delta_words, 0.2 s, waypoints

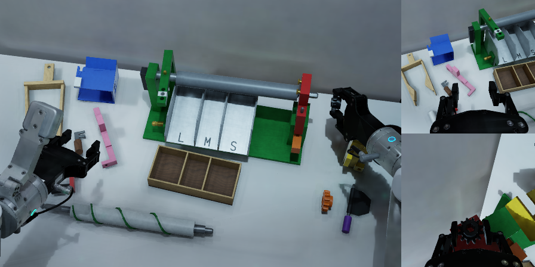R 254 910 572, -32 46 83, -1 87 -49, 38. L -200 852 460, 34 50 80, 92 0 -39, 46. Camera 1043, 0 87 49, 100 0 0

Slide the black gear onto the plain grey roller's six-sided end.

R left 5 away 5 tipleft 1 close 38 L right 0 tipaway 0 open 1
